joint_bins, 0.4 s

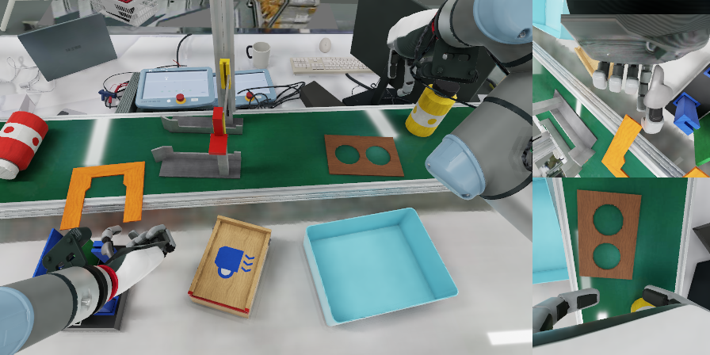R joints 67 -55 111 -90 -276 -277, 719 -317 401, 0 0 -100, 100 3 0, 43, tips -27 89 210, -26 151 213, -33 93 138, -54 91 136, -77 93 132. L joints -19 -94 -134 -110 278 27, 466 272 191, 82 49 -29, 2 -53 -85, 21, tips 4 109 195, 7 149 198, 21 107 130, 41 110 127, 63 116 119. Camera 182 11 825, 56 -6 -83, -4 -100 5

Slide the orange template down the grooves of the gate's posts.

128 128 128 128 128 128 116 128 128 128 128 128 128 128 128 128 128 128 128 128 128 128 143 132 132 141 160 182 68 128 128 128 128 128 128 128 128 128 128 128 128 128 128 128
